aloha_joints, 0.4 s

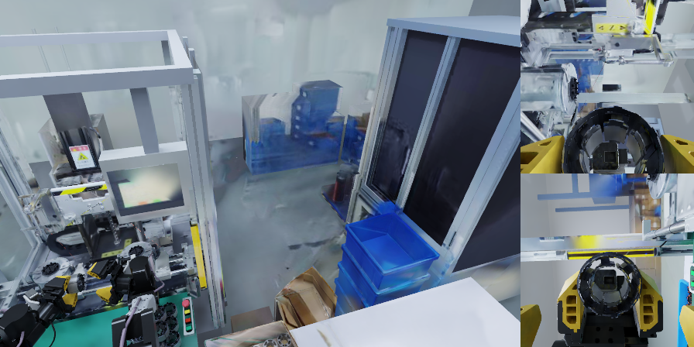R joints 3 79 40 36 -67 89, 328 -59 276, 35 94 -1, -3 0 -100, 93. L joints -38 68 33 33 -13 -91, 336 21 276, 91 -41 -3, 3 -1 100, 60. Camera -448 -399 1104, 81 -24 -53, -29 -96 0
[-0.657, 1.191, 0.582, 0.578, -0.233, -1.589, 0.64, 0.051, 1.376, 0.701, 0.628, -1.162, 1.556, 0.99]

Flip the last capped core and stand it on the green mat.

[-0.657, 1.191, 0.582, 0.578, -0.233, -1.589, 0.20, 0.124, 1.429, 0.738, 0.652, -1.115, 1.558, 1.00]
